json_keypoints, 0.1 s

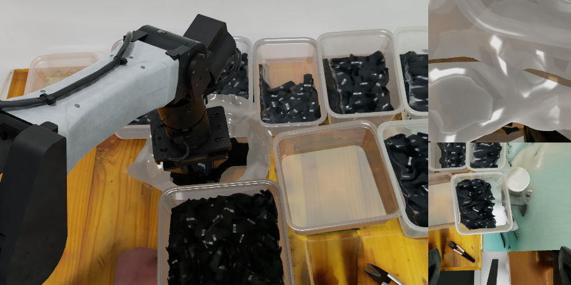R 276 -303 299, 46 3 -89, 3 -100 -1, 98. L 369 95 42, 4 -4 -100, 20 -98 4, 41. Camera -3 -1 703, 52 10 -85, 6 -100 -8
{"right": {"points": [221.5, -306.4, 406.1, 274.3, -244.1, 300.2, 278.2, -362.2, 298.6]}, "left": {"points": [363.8, 99.6, 161.8, 375.0, 65.6, 43.3, 362.7, 125.2, 40.7]}}

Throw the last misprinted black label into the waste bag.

{"right": {"points": [221.4, -306.3, 406.3, 274.2, -244.0, 300.3, 278.1, -362.1, 298.8]}, "left": {"points": [358.0, 102.5, 193.7, 375.3, 66.9, 76.4, 363.8, 126.4, 72.3]}}
